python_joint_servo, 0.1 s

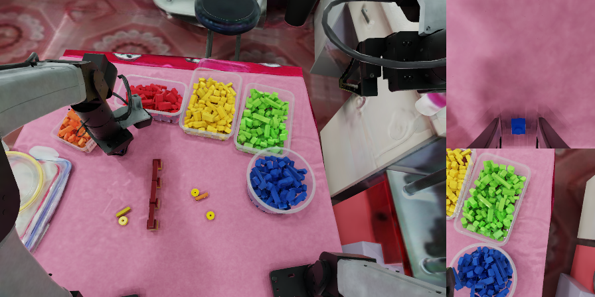R joints -12 77 99 -83 -5 -10, 280 -277 313, 48 -1 -88, -1 -100 0, 98. L joints -7 116 77 -52 0 45, 360 186 14, 0 1 -100, -79 -61 0, 27. Camera 66 12 560, 43 -15 -89, -14 -99 9
right.servo_j([-0.217, 1.352, 1.724, -1.449, -0.093, -0.178])
right.gripper.move(0.098)
left.servo_j([-0.130, 2.020, 1.350, -0.902, -0.006, 0.791])
left.gripper.move(0.027)

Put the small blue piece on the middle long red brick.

left.gripper.move(0.024)
